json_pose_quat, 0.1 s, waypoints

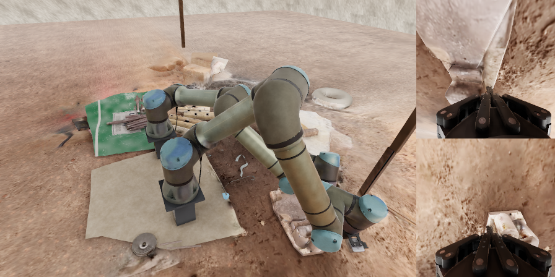R 509 -578 -123, 4 20 -98, -95 31 2, 0. L 515 -530 -121, -21 -43 -88, 94 -32 -7, 0. Camera -105 -828 732, 29 74 -60, 93 -36 0
{"right": {"position": [0.509, -0.578, -0.123], "rotation": [0.075, -0.585, 0.804, 0.069], "gripper": 0.000}, "left": {"position": [0.515, -0.530, -0.121], "rotation": [0.115, 0.784, 0.570, -0.217], "gripper": 0.000}}

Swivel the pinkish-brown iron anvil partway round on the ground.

{"right": {"position": [0.504, -0.577, -0.122], "rotation": [0.076, -0.585, 0.805, 0.066]}, "left": {"position": [0.509, -0.529, -0.118], "rotation": [0.117, 0.784, 0.569, -0.217]}}
